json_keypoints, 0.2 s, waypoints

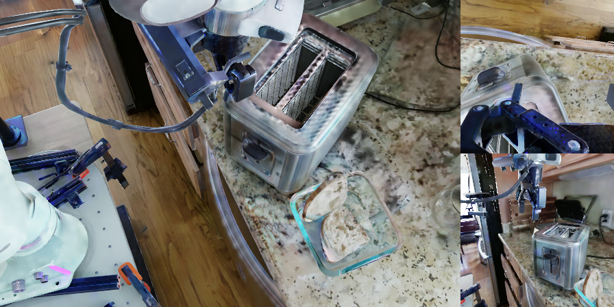R 372 24 274, -7 15 -99, -10 98 16, 88. Camera 222 -351 846, 18 38 -91, 90 -43 0
{"arm": {"points": [379.7, 5.6, 392.0, 377.1, -28.9, 265.1, 366.2, 76.8, 282.2]}}

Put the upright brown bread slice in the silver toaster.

{"arm": {"points": [448.1, -86.0, 400.7, 444.5, -110.4, 271.5, 435.5, -6.2, 296.9]}}
